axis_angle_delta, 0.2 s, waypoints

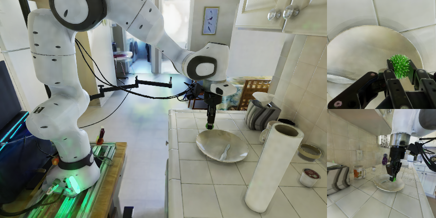R 560 116 87, 5 -2 -100, 26 97 -1, 26. Camera 341 -504 490, 1 89 -46, 100 -1 1

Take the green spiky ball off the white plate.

position: -4.1 4.4 0.1; rotation: 0.04 0.02 1.00 16.4; gripper: 0.0
